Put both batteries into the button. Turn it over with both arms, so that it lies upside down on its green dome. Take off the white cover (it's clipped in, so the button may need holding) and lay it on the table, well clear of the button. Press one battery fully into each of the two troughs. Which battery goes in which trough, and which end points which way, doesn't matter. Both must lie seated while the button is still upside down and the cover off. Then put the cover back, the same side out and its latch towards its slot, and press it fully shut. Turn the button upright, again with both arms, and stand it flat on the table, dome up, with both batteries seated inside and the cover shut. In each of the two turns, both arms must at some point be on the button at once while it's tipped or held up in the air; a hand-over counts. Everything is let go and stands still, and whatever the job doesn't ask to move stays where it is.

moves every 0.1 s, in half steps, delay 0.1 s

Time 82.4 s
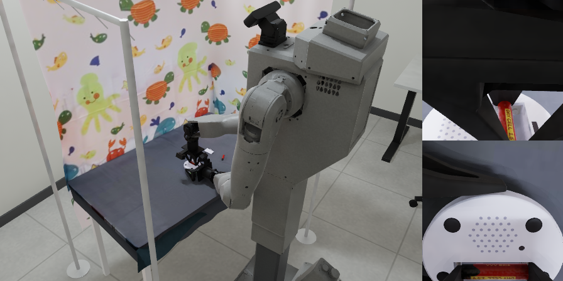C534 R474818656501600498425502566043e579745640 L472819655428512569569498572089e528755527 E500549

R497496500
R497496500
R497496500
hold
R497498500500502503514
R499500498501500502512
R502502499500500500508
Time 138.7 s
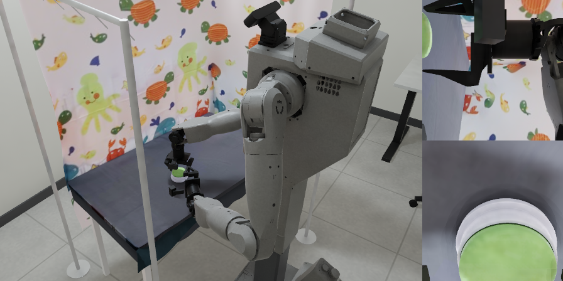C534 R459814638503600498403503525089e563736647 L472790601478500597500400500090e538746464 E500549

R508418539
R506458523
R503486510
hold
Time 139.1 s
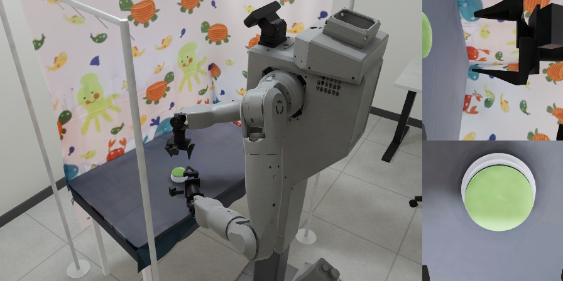C534 R459799645500600500403500526089e566733655 L472790601478500597500400500090e538746464 E500549

R502502496
hold
hold
hold
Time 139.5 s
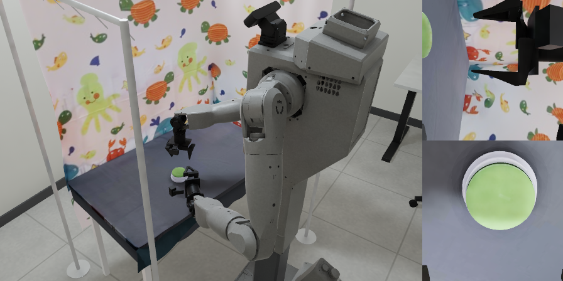C534 R459799645501600500403500526089e566733655 L472790601478500597500400500090e538746464 E500549

hold
hold
hold
hold
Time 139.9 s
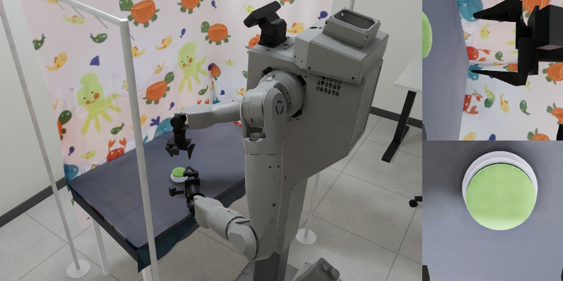C534 R460799645501600500403500526089e566733655 L472790601478500597500400500090e538746464 E500549

hold
hold
hold
hold
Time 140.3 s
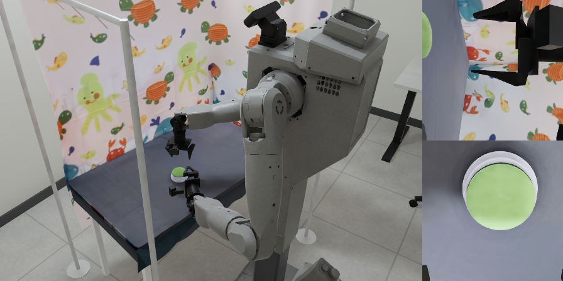C534 R460799645501600500403501526089e566733655 L472790601478500597500400500090e538746464 E500549

hold
hold
hold
hold
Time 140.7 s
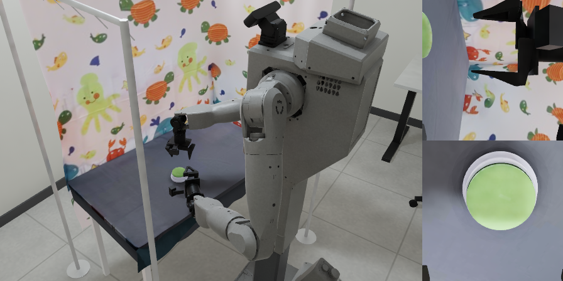C534 R460799645501600500403501526089e566733655 L472790601478500597500400500090e538746464 E500549

done
